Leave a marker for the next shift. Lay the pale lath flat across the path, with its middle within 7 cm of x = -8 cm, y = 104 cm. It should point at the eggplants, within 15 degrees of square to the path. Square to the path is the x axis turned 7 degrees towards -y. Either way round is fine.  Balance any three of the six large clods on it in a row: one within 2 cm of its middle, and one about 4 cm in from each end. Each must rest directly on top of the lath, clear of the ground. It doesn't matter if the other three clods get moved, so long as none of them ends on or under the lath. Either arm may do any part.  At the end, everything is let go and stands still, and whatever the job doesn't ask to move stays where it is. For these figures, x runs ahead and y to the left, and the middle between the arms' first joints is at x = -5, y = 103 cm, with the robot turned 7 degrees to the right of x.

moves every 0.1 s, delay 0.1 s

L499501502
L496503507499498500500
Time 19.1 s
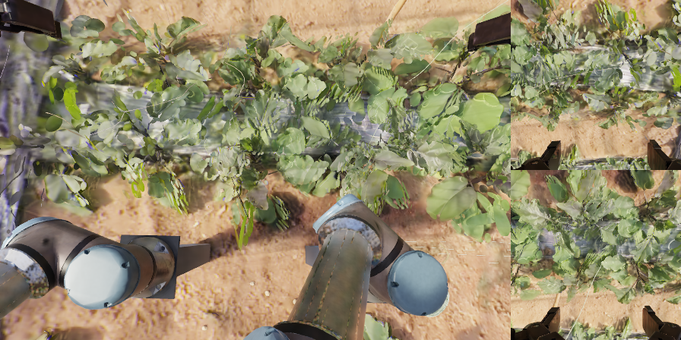C575 R589582321502588548400503500088 L411581327501587549400499503088

L492507516499496500500
L485512526498493500500
L477518537497490500500
L467526548496487500500
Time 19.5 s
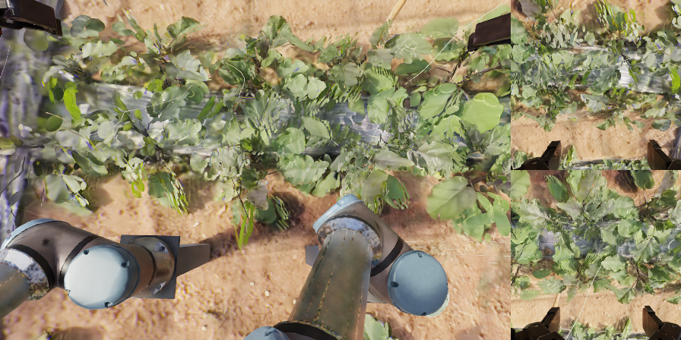C575 R589582321502588548400503500088 L409583330499588548400499500088

L454535557495484500500
L440546564494481500500
L424558568493479499500
L407572568493476499500
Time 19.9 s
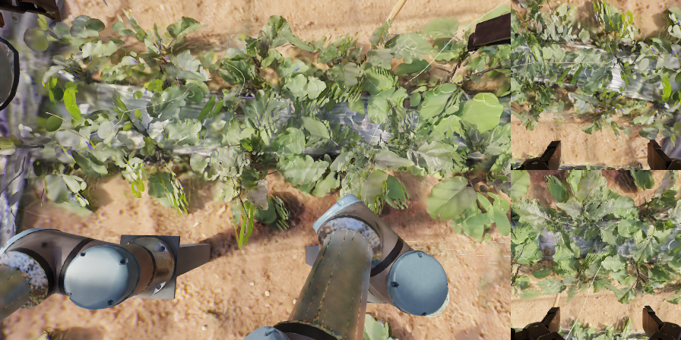C575 R589582321502588548400503500088 L401589340494589544401499490088

L424559551494481499500
L410571547494480499500
L394584540493478498500
L412570530495482498500
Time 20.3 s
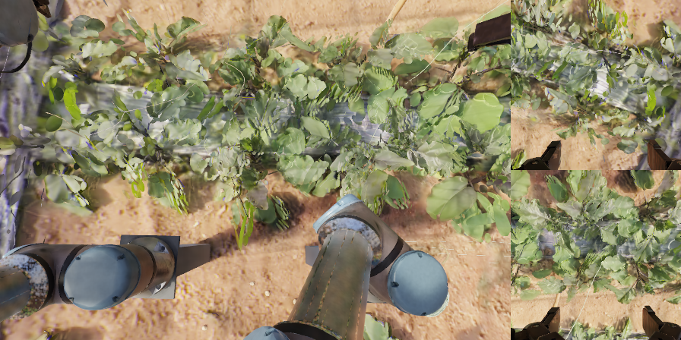C575 R589582321502588548400502500088 L379607357487592536405498470088

L393587523494479497500
L419566514496485498500
L397587506495481497500
L421568501496486498500
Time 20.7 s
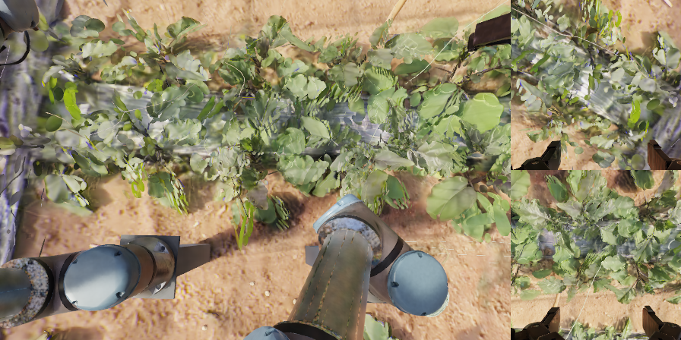C575 R589582321502588548400502500088 L356626363483594529411498455088

L396593490495481497500
L420573489496486497500
L396600474495481496500
L420578477497485497500
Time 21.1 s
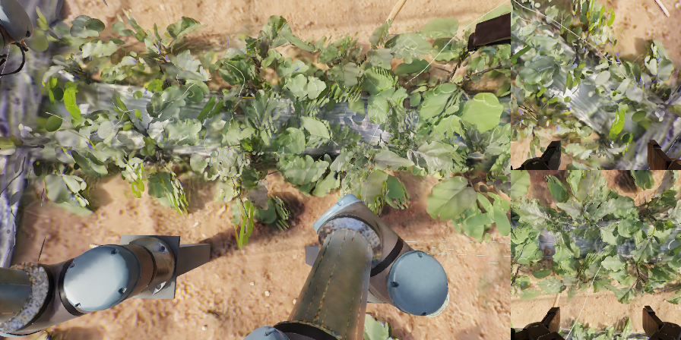C575 R589582321502588548400502500088 L334645362482596523418498443088

L398606457496481496500
L422583464497485497500
L404611441496481496500
L428586451497485497500
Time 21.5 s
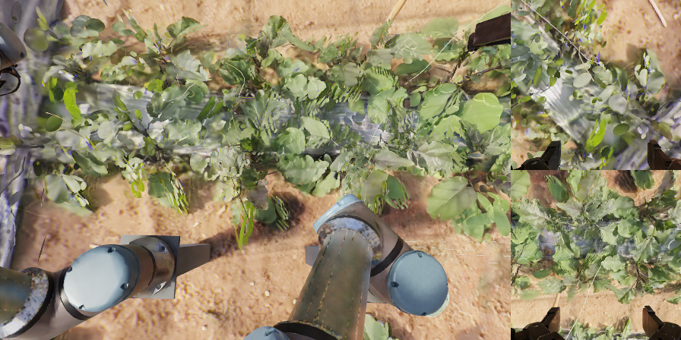C575 R589582321502588548400502500088 L312667354482597517426498432088

L414613426496481495500
L435588440497485496500
L425615413497481495500
L445589431498485496500
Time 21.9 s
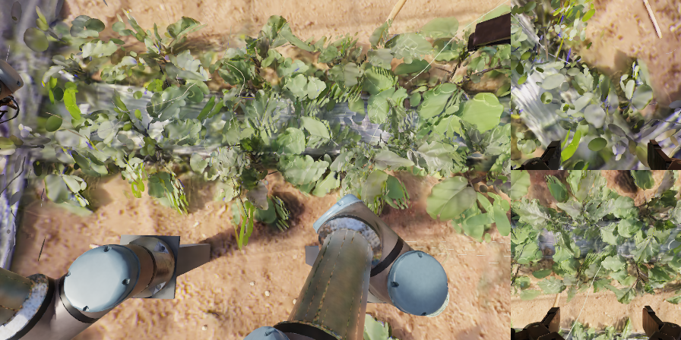C575 R589582321502588548400502500088 L295688342483598512436498424088

L440614403497481495500
L457588423498486496500
L456612396497482495500
L469586419498486496500
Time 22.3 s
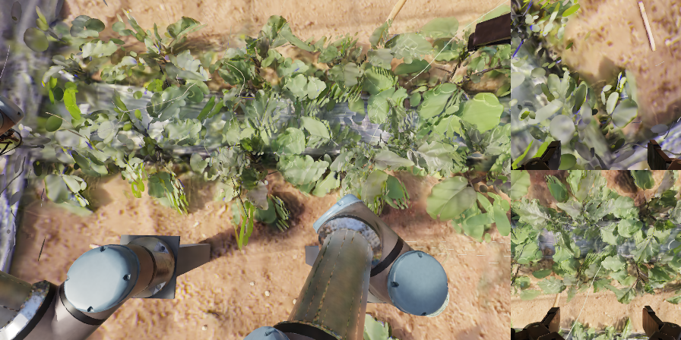C575 R589582321502588548400502500088 L279716320485599507448498414088

L471607393498483495500
L481582417499487496500
L487602393499484495500
L493578418499487496500
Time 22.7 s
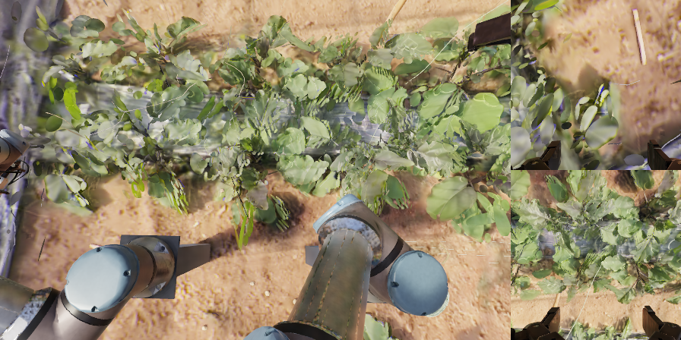C575 R589582321502588548400502500088 L272739297488599504460499408088

L501595397499484495500
L503572421499488496500
L513587403499485496500
L523596392499484495500
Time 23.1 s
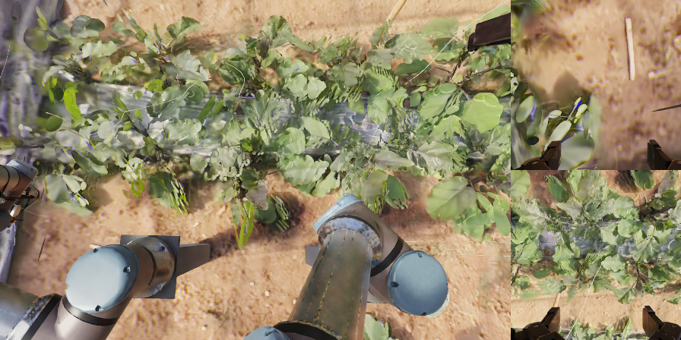C575 R589582321502588548400502500088 L271759275492600501471499404088

L522578412500487496500
L531583407500486496500
L538580410500486496500
L544579411500485496500
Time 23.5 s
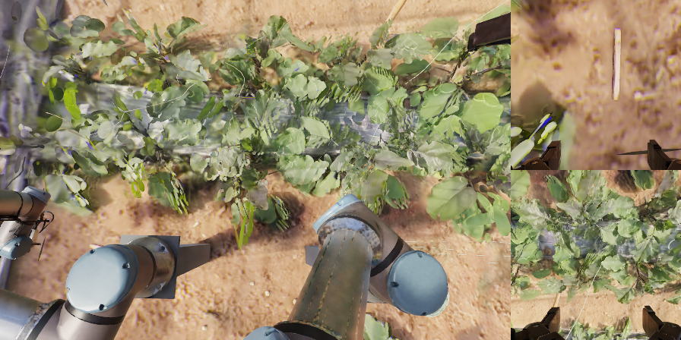C575 R589582321502588548400502500088 L276780252495600500483499402088

L545573419500486496500
L542561433500488496500
L533544451500491497500
L522528469500495498500
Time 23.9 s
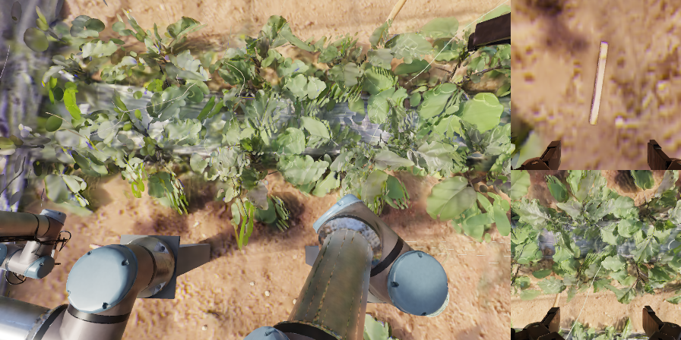C575 R589582321502588548400502500088 L285796234499600500493500400088

L513516482500497499500
L506508491
L503504496
L501502498
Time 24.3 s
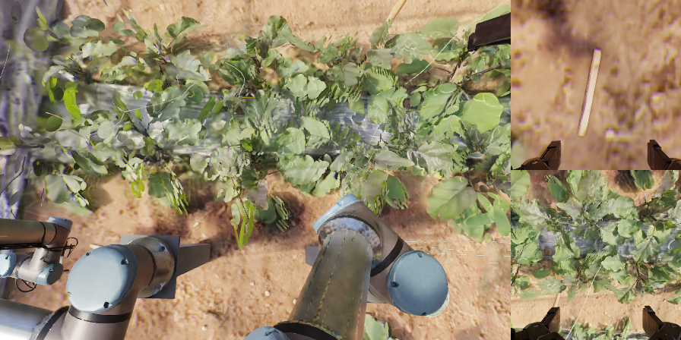C575 R589582321502588548400502500088 L291802226500600500497500400088

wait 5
L499508502
L499529506500503500500
L501558510500506500500
L506590515500509500500
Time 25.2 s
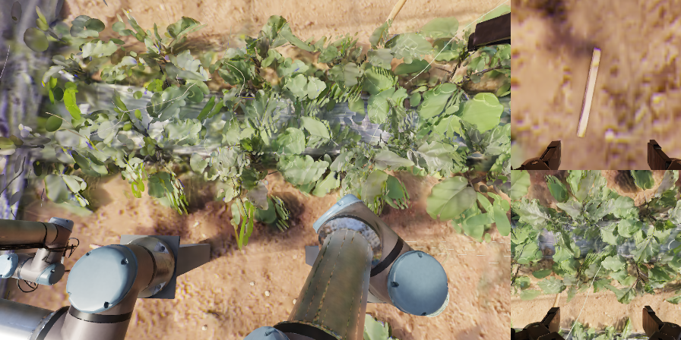C575 R589582321502588548400502500088 L291805226500600500497500400088

L515615517500511500500
L525630517500513500500
L523603512500510500500
L530600510500510500500
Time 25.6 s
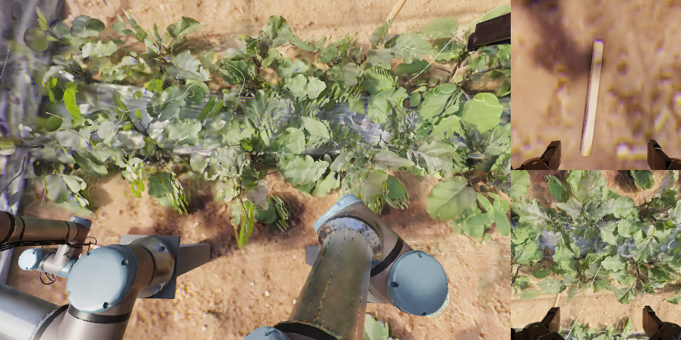C575 R589582321502588548400502500088 L293830230500600500489500401088

L532588507500509500500
L529572505500508500500
L522551503500506500500
L514531501500504500500
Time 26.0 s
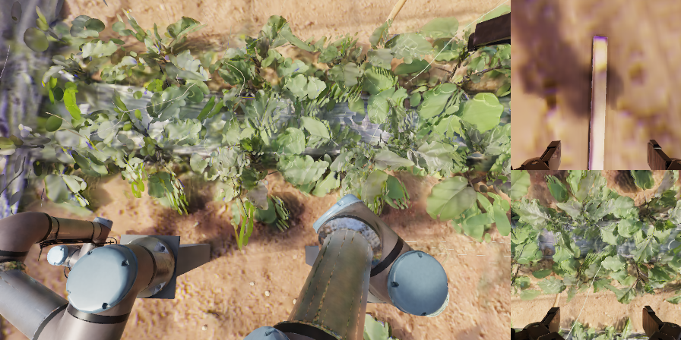C575 R589582321502588548400502500088 L300852232500600500481500402088

L508516501
L504508501
L502503501
hold
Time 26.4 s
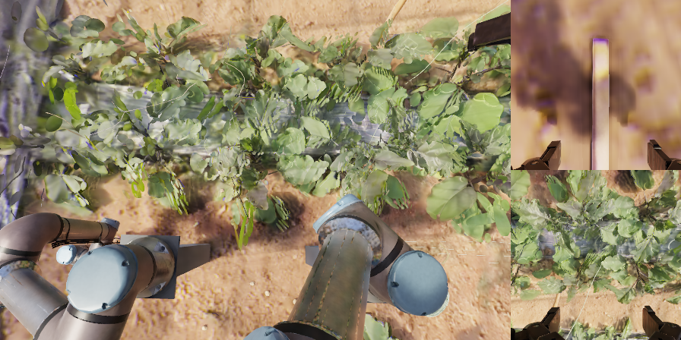C575 R589582321502588548400502500088 L303857232500600500479500402088

hold
hold
hold
L500503500500499500460
L500507501500499500460
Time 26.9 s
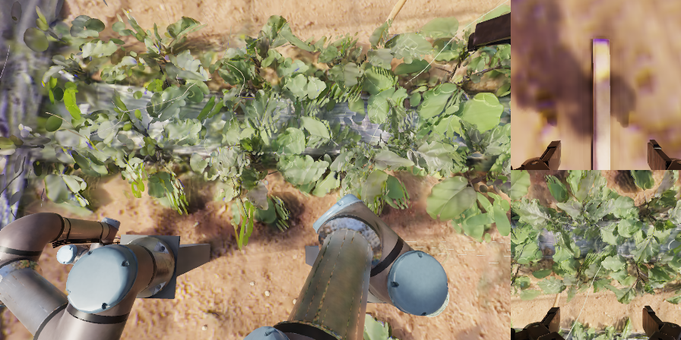C575 R589582321502588548400502500088 L303858232500600500478500402088

L500511501500499500460
L501514501
L501514501500500500463
L501513501500500500479
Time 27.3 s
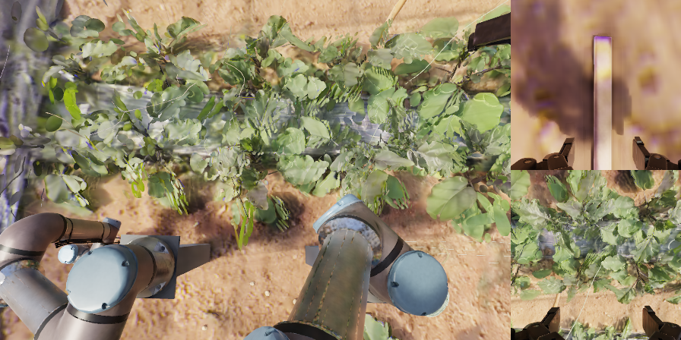C575 R589582321502588548400502500088 L303860233500600500479500402055

L500511500500500500494
L500509500500500500494
L500507500
L500505500
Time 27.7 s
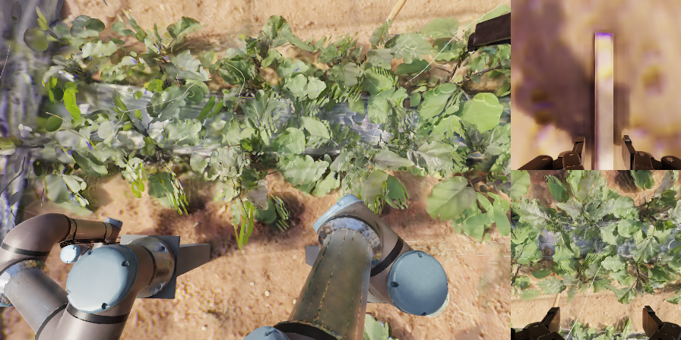C575 R589582321502588548400502500088 L303862233500600500479500402042

L501503499500500500460
L501502499500500500460
L501501499500500500460
hold
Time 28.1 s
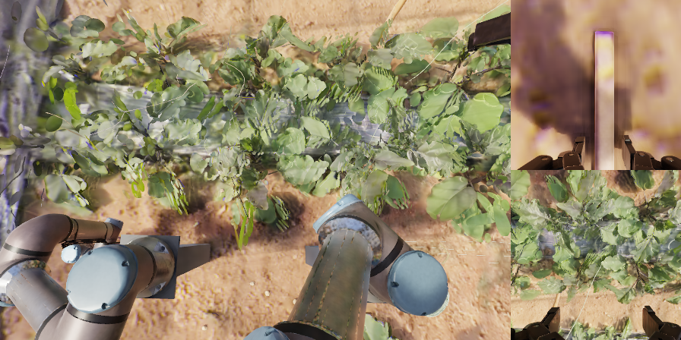C575 R589582321502588548400502500088 L303863233500600500479500402042

L500500500500500500468
L499500500500500500480
L500500500500500500480
L500500500500500500480
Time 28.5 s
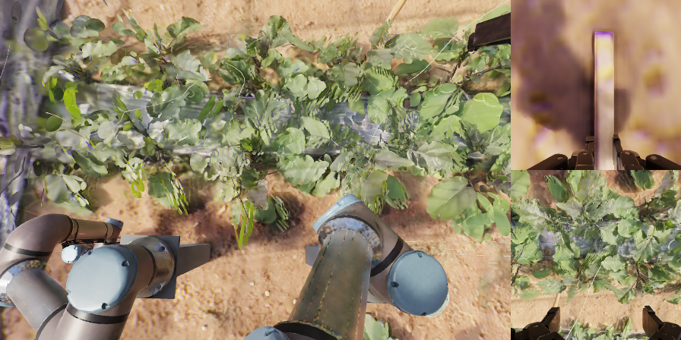C575 R589582321502588548400502500088 L303863233500600500479500402020

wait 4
L500493500
L500486500
L500470500
L497454501
L497443501
L497436501
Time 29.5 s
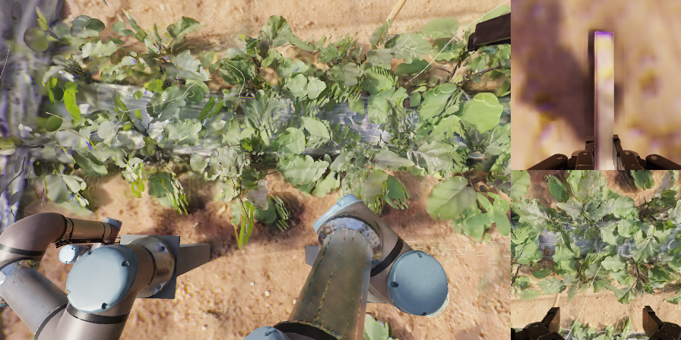C575 R589582321502588548400502500088 L304858233500600500479500402020

L497449500
L498464500
L498479500
L498489500
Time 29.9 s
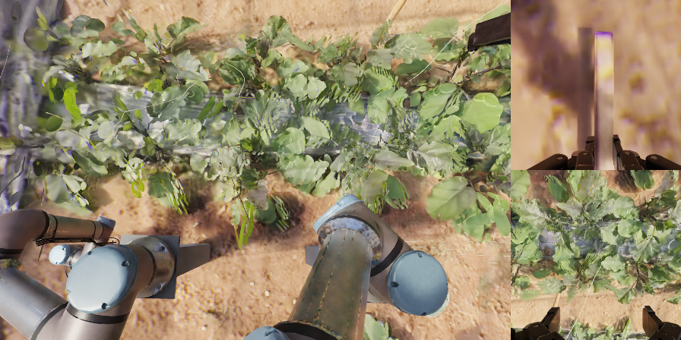C575 R589582321502588548400502500088 L303846233500600500479500402020

L498494501
L498496501
L498498501
L498499501
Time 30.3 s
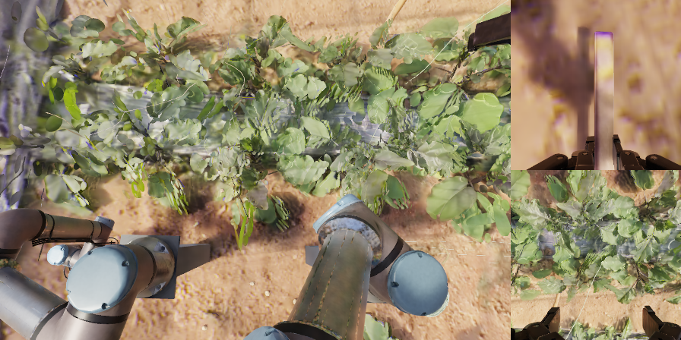C575 R589582321502588548400502500088 L303844233500600500479500402020

hold
hold
hold
hold
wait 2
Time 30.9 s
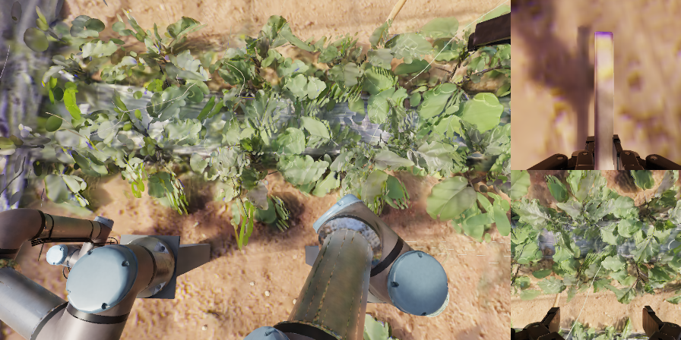C575 R589582321502588548400502500088 L303843233499600500479500402020

hold
L502501499
L503500495500499499490
L504499485500497499490
L507497469500493499490
L512494449500489500490
L518490429500485500490
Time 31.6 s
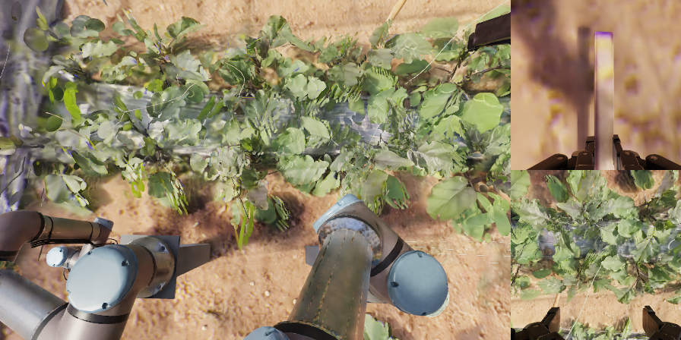C575 R589582321502588548400502500088 L304844230500600500481500402020

L525487410500481501490
L537484393500477501490
L551481380500473501490
L543484405500478501490
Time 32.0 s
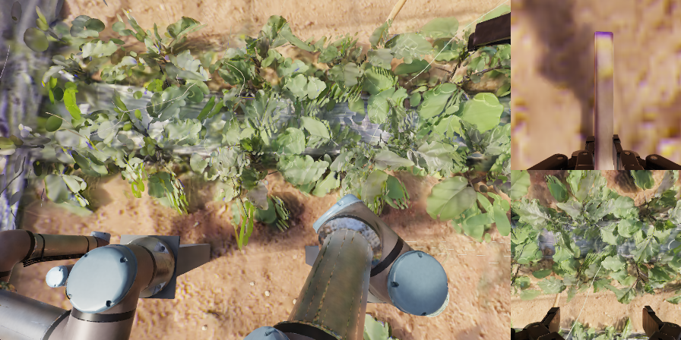C575 R589582321502588548400502500088 L310841209500600500496500400020

L556482400500475500490
L571480396500472500490
L559483417500478500490
L577480410500474500490
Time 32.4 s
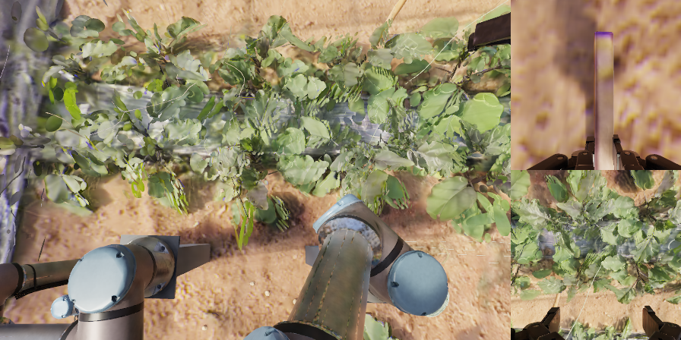C575 R589582321502588548400502500088 L323837185500600500517500401020

L594477408500471501490
L578480427500476501490
L597477425500472501490
L613473428500469501490
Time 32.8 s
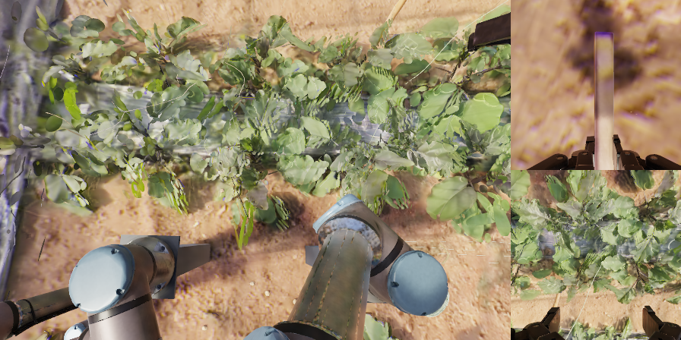C575 R589582321502588548400502500088 L343833164500600500538500408020

L593478444500474500490
L611474448500471500490
L623472456500468500490
L600477467499474500490
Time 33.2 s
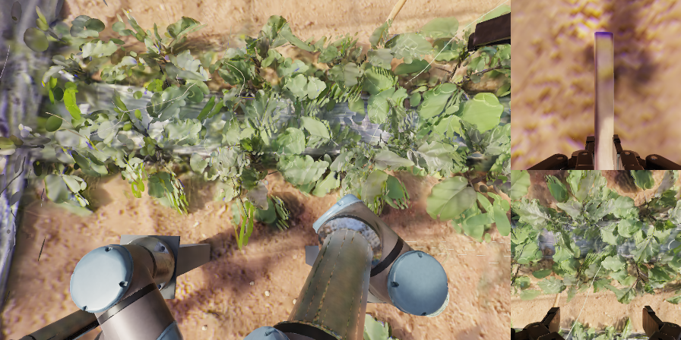C575 R589582321502588548400502500088 L368827149500600501559500419020

L614473474499471500490
L622470484499469500490
L598476490499475500490
L607473498500473500490
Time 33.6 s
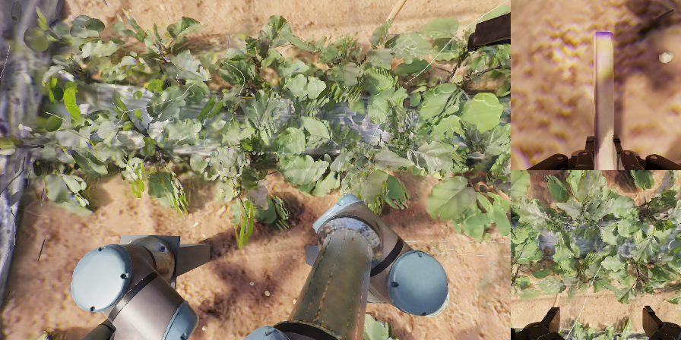C575 R589582321502588548400502500088 L391822142500600500575500433020

L610471508500472500490
L616468517500469500490
L617466527499468501490
L610467534499469501490
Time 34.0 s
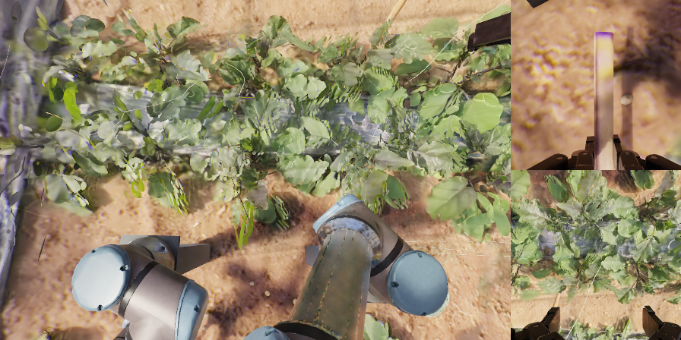C575 R589582321502588548400502500088 L422815143500600501590500456020

L599468538499471500490
L584471539499474500490
L569475537500478500490
L553480531500482500490
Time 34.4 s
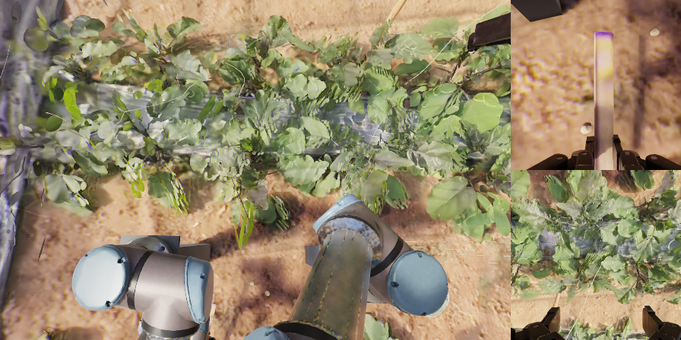C575 R589582321502588548400502500088 L446808151500600500598500479020

L538485523500487500490
L524490515500492500490
L513493508499496500490
L507496503
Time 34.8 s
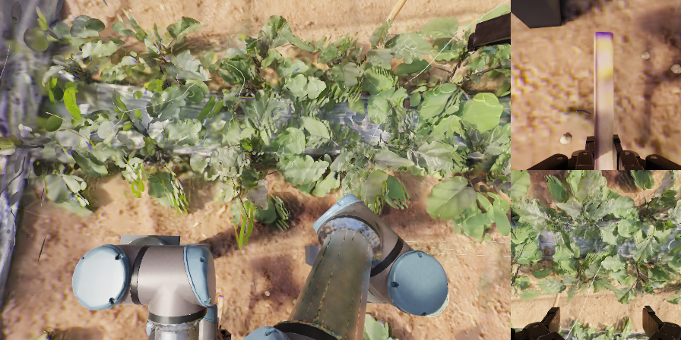C575 R589582321502588548400502500088 L456804158500600501600500491020

L503497501
L502498500
hold
hold
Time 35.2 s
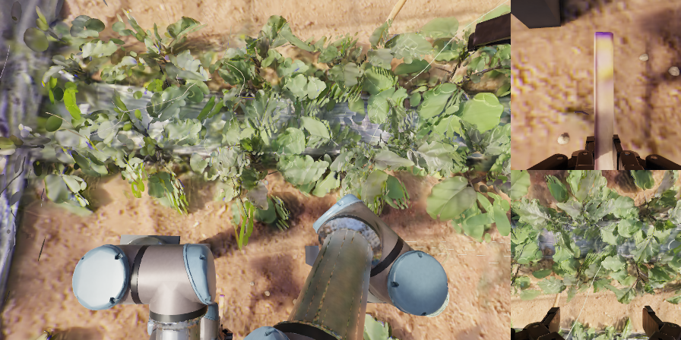C575 R589582321502588548400502500088 L458803159500600500600500492020

hold
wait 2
L503503500
L512510503
L526520509500499500490
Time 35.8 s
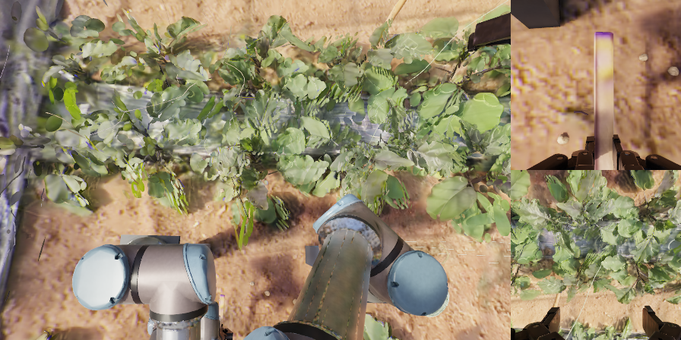C575 R589582321502588548400502500088 L458803159500600500600500492020

L543534519
L559546530
L572558543501498500490
L581567557
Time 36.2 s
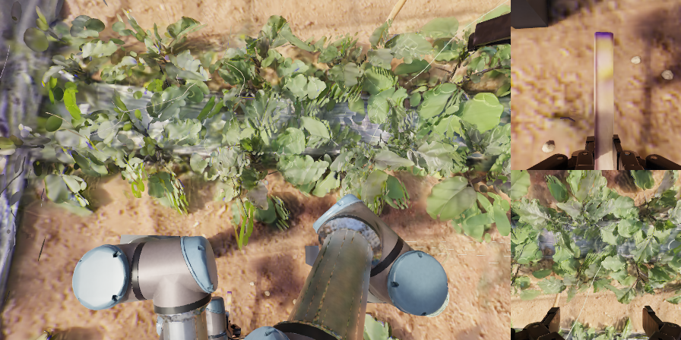C575 R589582321502588548400502500088 L467810162500600499600500493020

L585573572501497500490
L565558560
L562559570
L557561580
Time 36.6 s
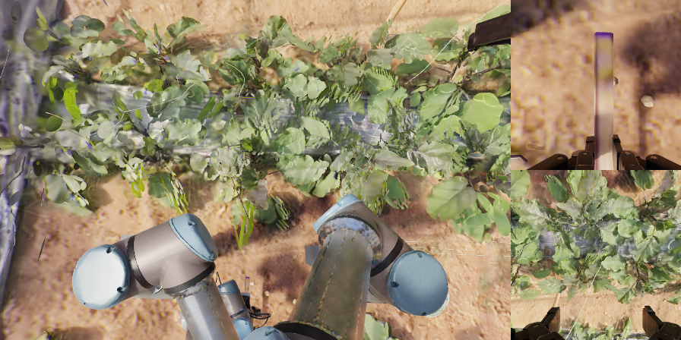C575 R589582321502588548400502500088 L486825176500600500600500495020

L555565592500498500490
L549566600
L540563600
L529556594
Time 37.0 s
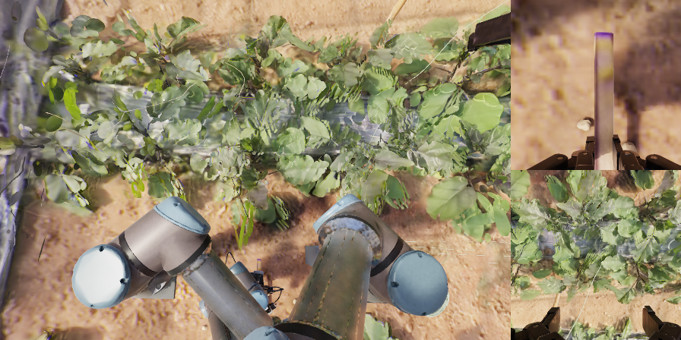C575 R589582321502588548400502500088 L500840196500600500600500496020

L519546580500498500490
L511534560
L505522539
L501513523
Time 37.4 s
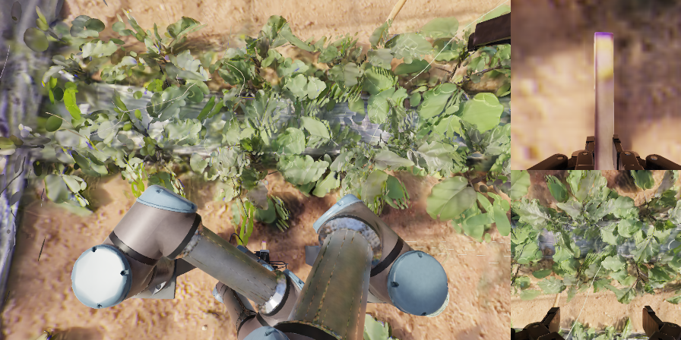C575 R589582321502588548400502500088 L506851214500600500600500497020

L500507512
L499504506
L499502503
L499502502
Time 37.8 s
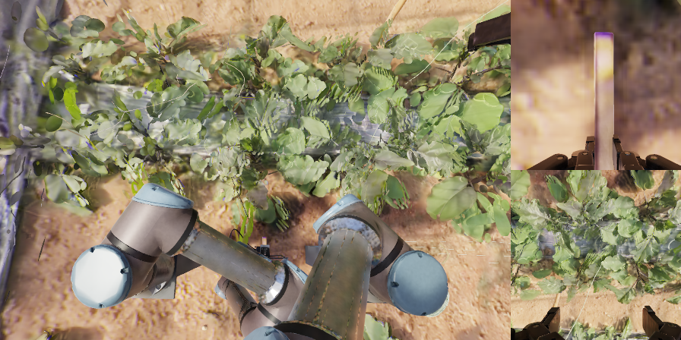C575 R589582321502588548400502500088 L506854220500600500600500498020

hold
hold
hold
hold
